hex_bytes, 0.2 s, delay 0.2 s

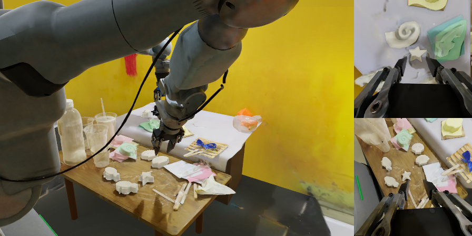R -45 421 771, -22 87 44, 90 1 43, 39. L -53 449 1208, 6 99 -8, -82 0 -57, 50. Camera 540, 0 37 93, 100 -1 0

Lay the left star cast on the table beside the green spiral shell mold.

7748FF75C80180A80C4F58028068107F980880DEA6
